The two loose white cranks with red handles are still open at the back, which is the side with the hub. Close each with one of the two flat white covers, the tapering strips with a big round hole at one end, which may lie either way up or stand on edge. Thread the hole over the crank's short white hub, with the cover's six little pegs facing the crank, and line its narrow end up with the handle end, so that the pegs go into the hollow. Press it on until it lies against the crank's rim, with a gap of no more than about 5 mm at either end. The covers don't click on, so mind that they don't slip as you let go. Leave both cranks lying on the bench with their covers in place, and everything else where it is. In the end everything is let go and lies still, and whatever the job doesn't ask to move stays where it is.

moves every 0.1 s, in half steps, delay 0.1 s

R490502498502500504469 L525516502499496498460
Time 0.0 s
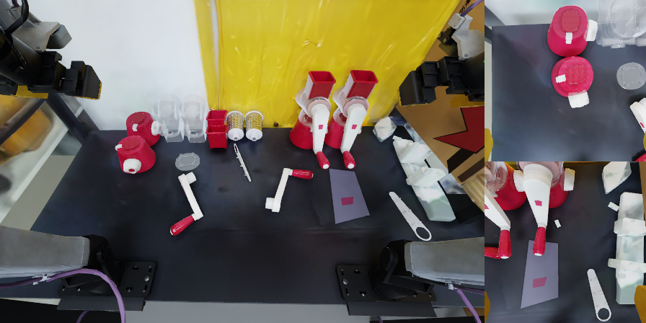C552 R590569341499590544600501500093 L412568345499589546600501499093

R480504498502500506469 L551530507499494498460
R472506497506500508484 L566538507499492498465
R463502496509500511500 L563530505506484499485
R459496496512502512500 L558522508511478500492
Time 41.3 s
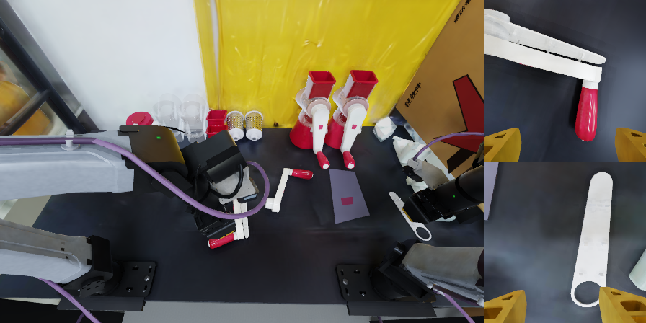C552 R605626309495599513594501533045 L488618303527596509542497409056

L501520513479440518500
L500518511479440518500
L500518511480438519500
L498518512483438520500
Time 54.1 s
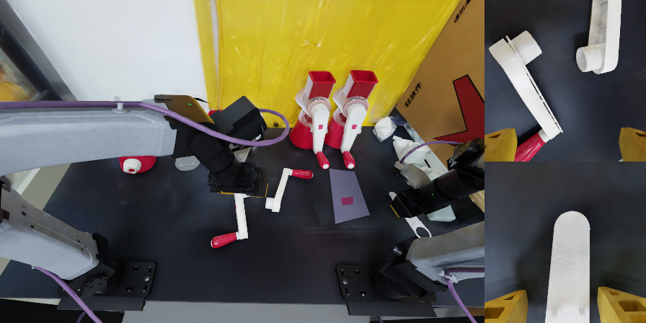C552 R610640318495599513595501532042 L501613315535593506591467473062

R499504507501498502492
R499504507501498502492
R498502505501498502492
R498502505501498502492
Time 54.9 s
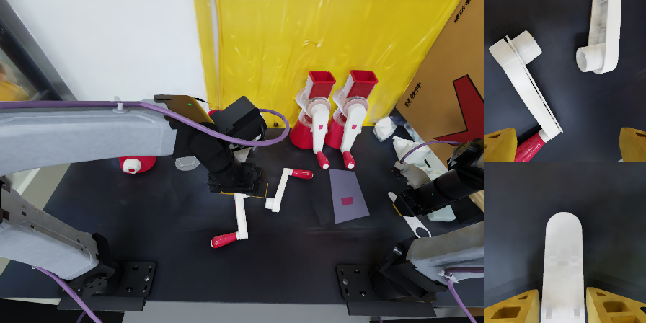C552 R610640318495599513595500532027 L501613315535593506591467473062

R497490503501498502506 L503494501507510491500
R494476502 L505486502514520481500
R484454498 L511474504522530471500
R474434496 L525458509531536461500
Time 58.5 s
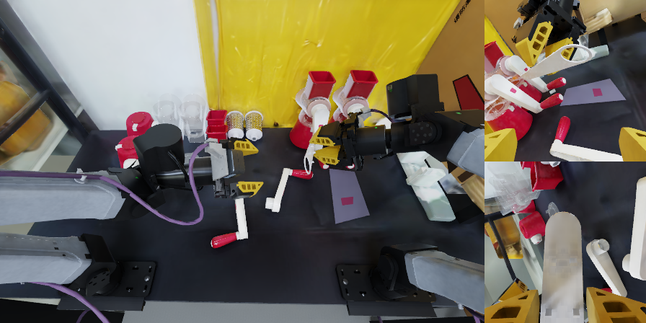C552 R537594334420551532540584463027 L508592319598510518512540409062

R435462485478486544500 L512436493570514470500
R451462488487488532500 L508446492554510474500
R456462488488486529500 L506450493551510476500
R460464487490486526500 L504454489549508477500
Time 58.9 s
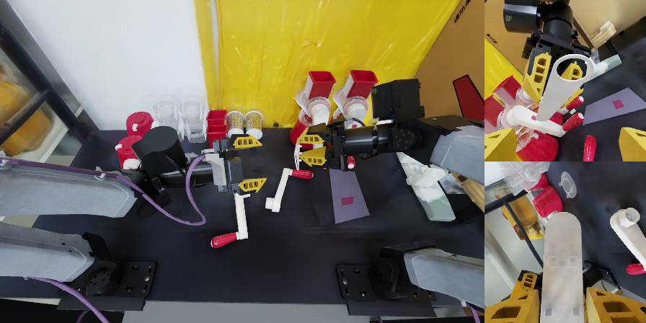C552 R529593333411540521526584452027 L509588319599498515513560421062

R459468485489486524500 L505460491548508479500
R468470486495488519500 L503466492539506483500
R473472488496488517500 L501468491529506486500
R474474490497488514500 L501474493519504489500
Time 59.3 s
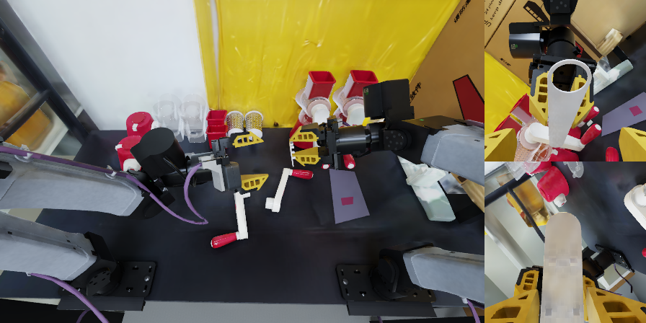C552 R525591332407533514521581446027 L510585319599490512515571431062

R473476488495488513500 L501480493514504492500
R472474486497488514500 L502486495512504493500
R473470488497488514500 L502486495510504493500
R476472489499490513500 L502488495508504494500
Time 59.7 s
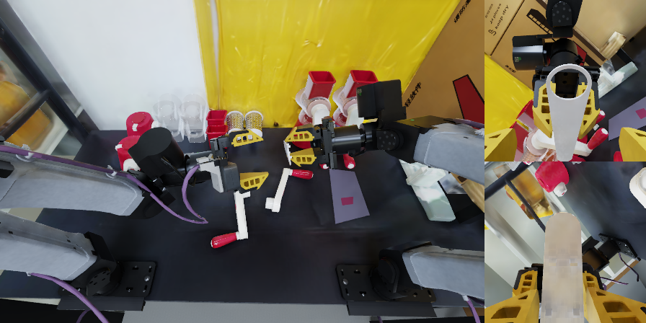C552 R522591331405530508519578441027 L510584319599488510516574434062

R481476491502492510500 L501488497507502495500
R488476492506494508500 L502490499
R490478491507494506500 L503494501
R492482491509494505500 L501498502
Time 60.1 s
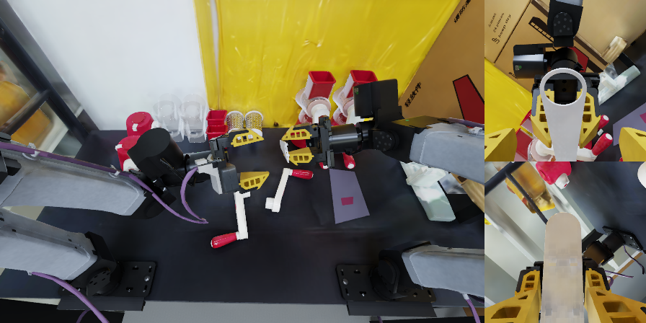C552 R520590331404527505518577439027 L510583318599485509517575436062

R492482492509494505500
R493484494508496503500
R496486495508498503500
R498488496
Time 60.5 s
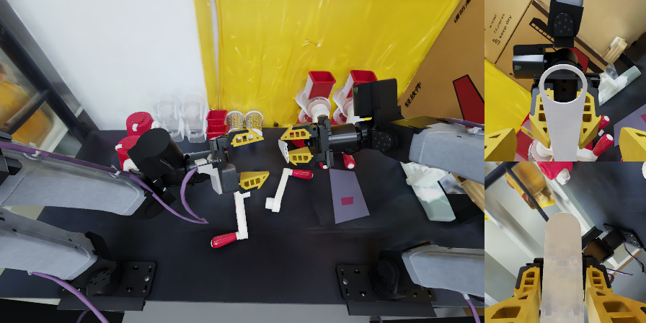C552 R519589330403526504518578440027 L510582318598485509517576437062

R501490497
R501494497
hold
hold
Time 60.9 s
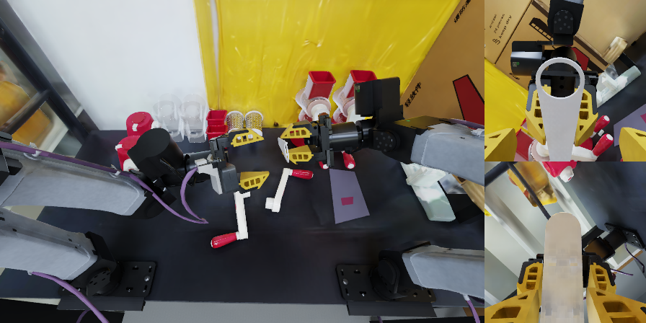C552 R519588330403524504518580443027 L510582318598485509517576437062

hold
hold
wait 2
L517496504
L528492505502500499500
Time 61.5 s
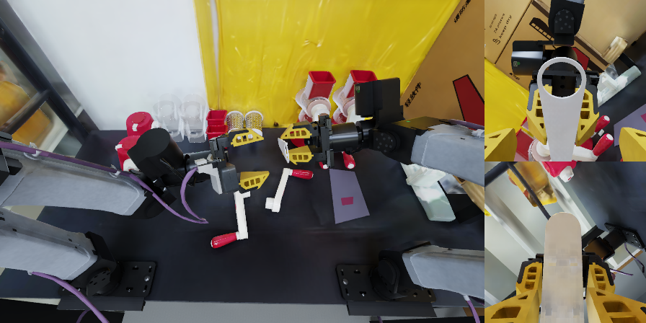C552 R519588330403524504518580442027 L510582318598485509517576437062

L535492507
L534496503502502499500
L528500503
L523502503
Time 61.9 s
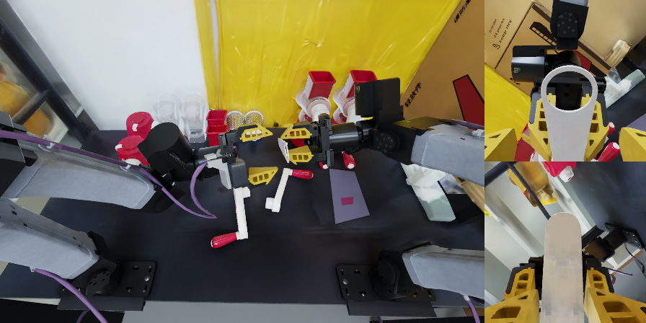C552 R519588330403524504518580442027 L514581319598484506517576438062

L520498502
L521496504
L522496506502496499500
L518500506
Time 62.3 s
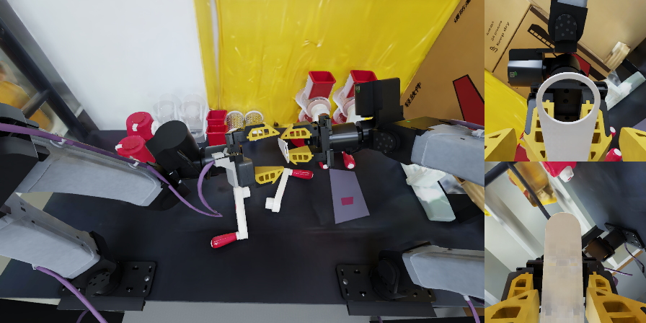C552 R519588330403524504518580442027 L517580320598483505516577438062

L511502504
L506504504
L506504504498494501500
L506504504498494501500
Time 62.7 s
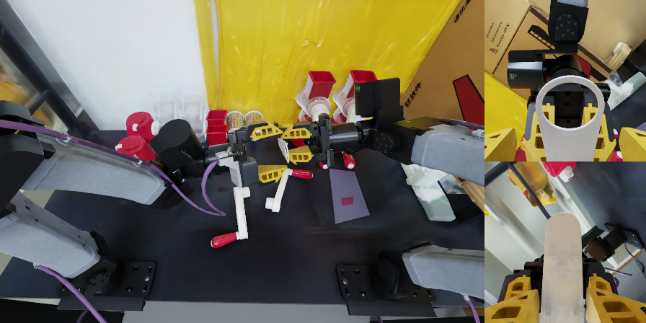C552 R519588330403524504518580442027 L518580320598483505516577439062

L505502502
L503502503
L502502504
L501502502
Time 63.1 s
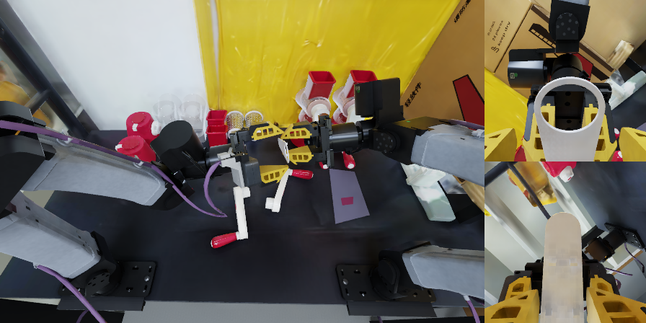C552 R519588330403524504518580442027 L519580320598483507517577439062

hold
hold
hold
hold
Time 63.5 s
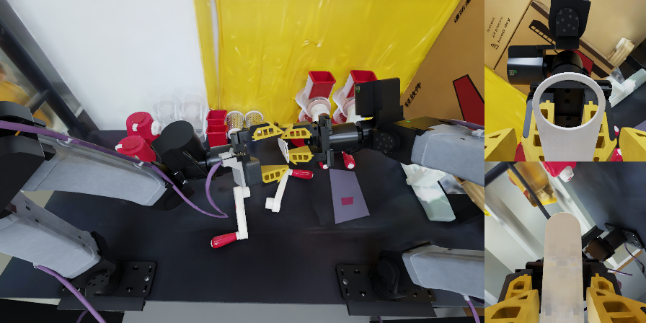C552 R519588330403524504518580442027 L519581320598484508517577439062

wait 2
R500500500499500498490 L500496496
L502496495
L502496495
L499494498
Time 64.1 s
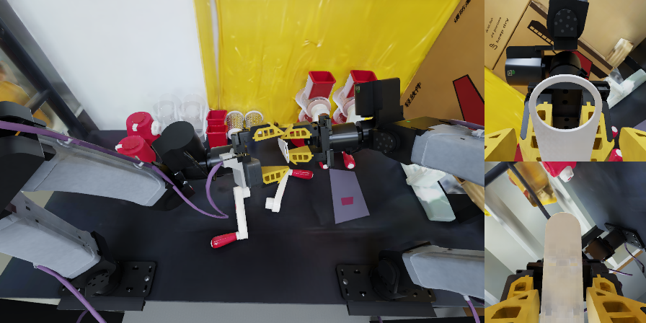C552 R519588330403524504518580442027 L519581320598484507517577438062

L498494501499500498468
L498494501499500498468
L498494501501500497482
L497496499500500500494
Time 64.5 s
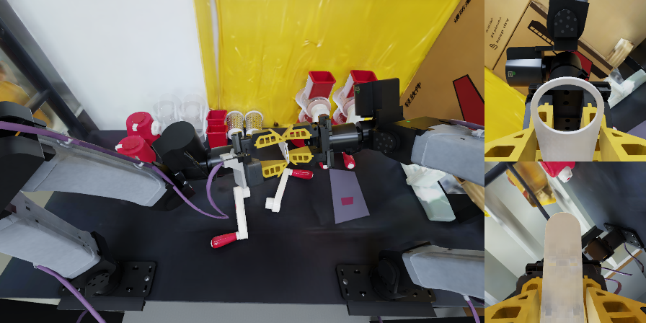C552 R519588329403525504518579442027 L519581320598484507517577438036

L497496499500500500494
L499496498500500500494
R501498502500500500530 L499496498500500500504
R501498502500500500530 L497496499
R499498503501500502520 L497496499
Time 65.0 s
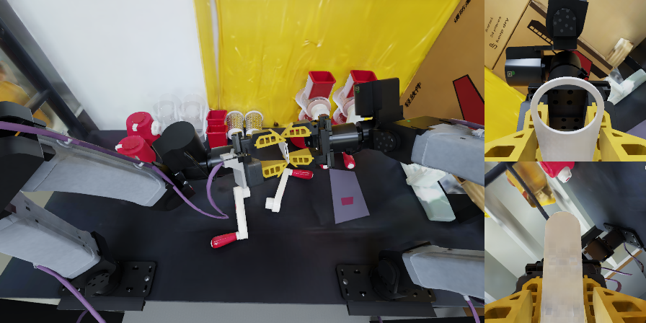C552 R519588329403525504518579441046 L520581320598484508517577438036

R499496503 L497494499
R499496503 L499494498
R499496503
R528490503506500499492
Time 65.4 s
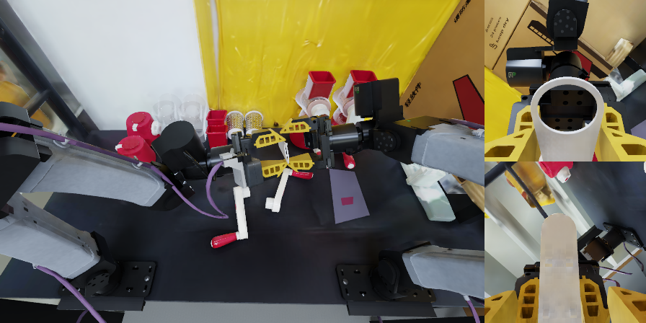C552 R519588329403525504518579441056 L519580320598484507517577438036

R558482503511498495492
R565482500511496495495
R553494492517490488500
R533518479517482480500
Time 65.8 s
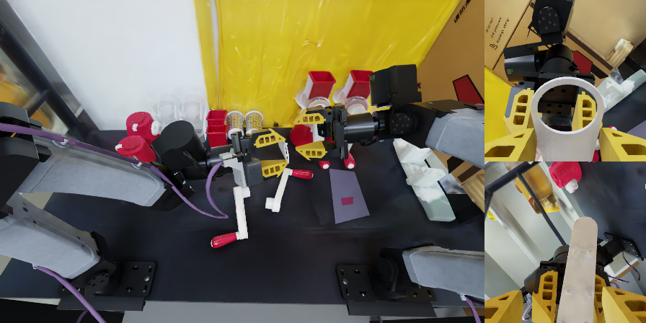C552 R527584333404528510519584449049 L519580320598484507517577438036

R520524481523478473500 L503502492506498504500
R519524489530480470500 L509506485510496509500
R519528494533480466500 L512510477514494513500
R521532498533480464500 L513518479516490517500
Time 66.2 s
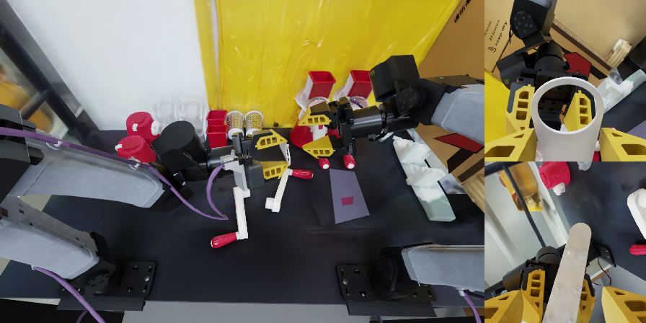C552 R529584333408538506533587465049 L520580318599485507516579441036

R520532500532480462500 L514524481516488522500
R520532500532478462500 L515530485517486523500
R519532498531476461500 L515530485517484523500
R517532499531474461500 L514530487517484523500
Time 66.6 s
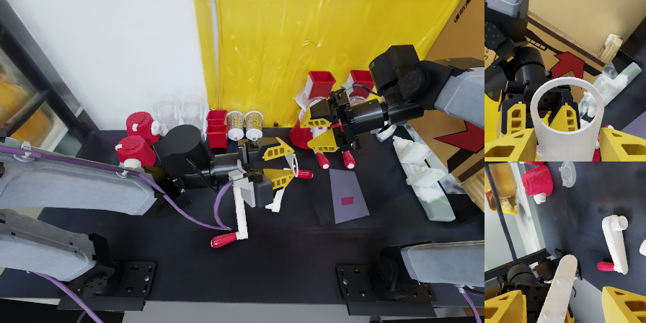C552 R531585335415551508550585486049 L522581312599492508511585448036

R517534499529472461500 L514526487519484524500
R517534499528470460500 L513522490521486524500
R520536500526468460500 L514520487520486522500
R520538500526468460500 L514522487520486522500
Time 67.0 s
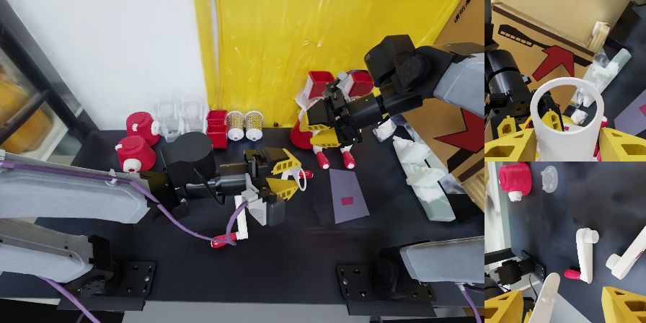C552 R533587336424564509565576509049 L525583308599502512504590456036

R522542501524466459500 L513522486520486522500
R522544501524464459500 L512520488521486524500
R520544502523464457500 L512516488520488522500
R522544501521462458500 L512514488520488522500
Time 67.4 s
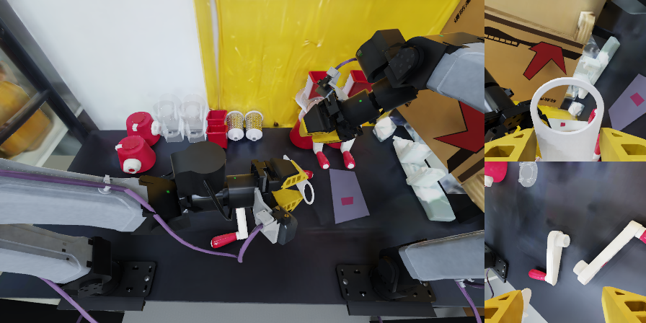C552 R535590338435575510574560531049 L527586303598511516495593464036

R522546501521462458500 L512516486520488522500
R526546504519462459500 L512516486522488521500
R526550504517460458500 L512514486522488521500
R524550505516458456500 L512514486522488521500
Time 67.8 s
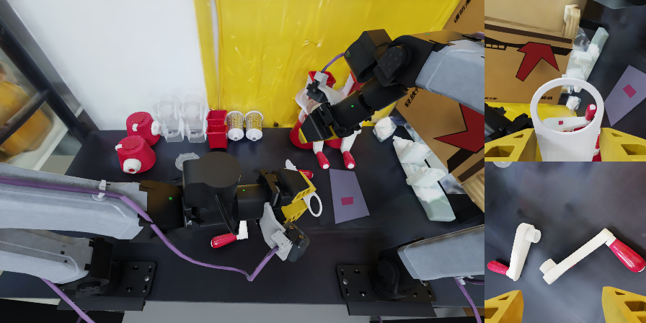C552 R536595340448585511576540551049 L529588299596519521487595473036

R524552505514458457500 L512514488520490522500
R525554502514458457500 L512518488521490524500
R528554503512458456500 L512522488521490524500
R528556505512456456500 L513528486522490525500
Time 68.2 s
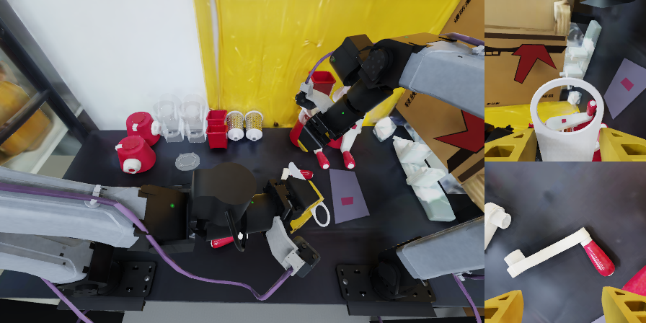C552 R538600341462592511569521569049 L531588295593525525479596482036

R527560508509454455500 L515536485520490526500
R528560510507454456500 L518540486519490529500
R526562510507454456500 L517542488519490529500
R527560512508454457500 L516540487521490528500
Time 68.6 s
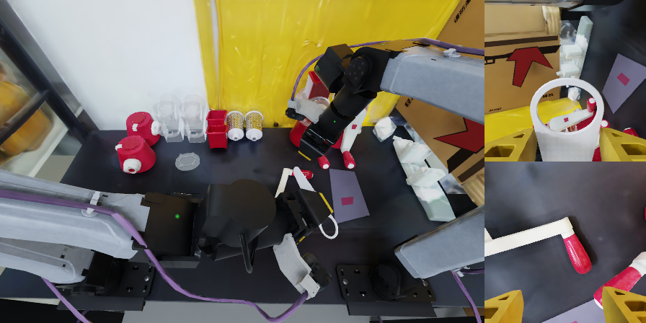C552 R540607343477597510555504583049 L533589290590531530470595491036

R522546510505466467500 L511536495517492523500
R523546508502470469500 L509536496514492522500
R523548503498472470500 L510534498513492520500
R522550501498472470500 L513532494513492520500
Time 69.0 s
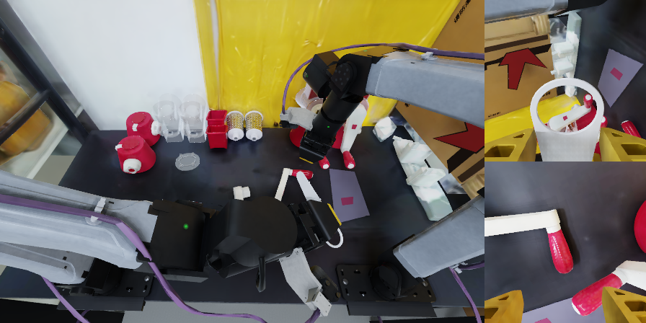C552 R542611345489599512540493591049 L534591288587537534462593497036

R519544498496478476500 L510532493510496518500
R520542496494480476500 L507532497509496516500
R519544494492482477500 L506532499509496516500
R521546493492480475500 L511530495509496516500
